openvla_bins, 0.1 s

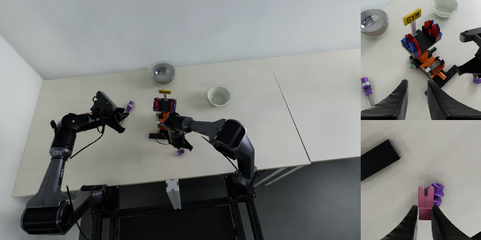R -12 126 990, 7 52 85, 82 46 -34, 14. L -227 -28 818, 52 -19 83, 69 67 -28, 21. Camera 998, -1 -47 -88

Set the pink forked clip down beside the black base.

122 129 129 129 128 130 0 128 128 128 128 128 128 52
